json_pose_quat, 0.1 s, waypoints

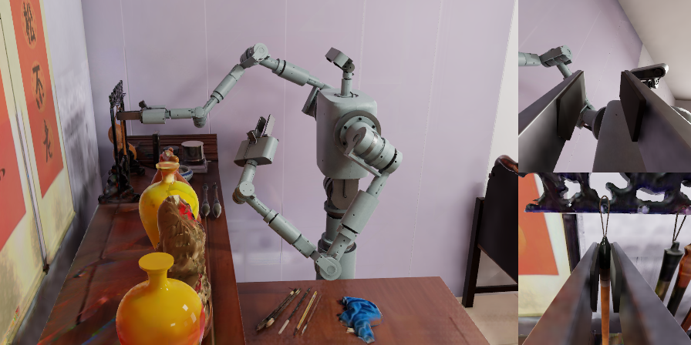R 856 -142 589, 100 1 -1, 1 -100 0, 9. L 309 101 617, -37 -65 66, -67 68 30, 35. Camera 521 1836 1059, -10 -93 -34, -99 11 0
{"right": {"position": [0.856, -0.142, 0.589], "rotation": [0.005, -0.710, -0.004, -0.704], "gripper": 0.009}, "left": {"position": [0.309, 0.101, 0.617], "rotation": [0.865, 0.275, -0.303, 0.290], "gripper": 0.035}}

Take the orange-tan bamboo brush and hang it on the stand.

{"right": {"position": [0.860, -0.142, 0.589], "rotation": [0.006, -0.713, -0.003, -0.701], "gripper": 0.000}, "left": {"rotation": [0.864, 0.277, -0.303, 0.291], "gripper": 0.036}}
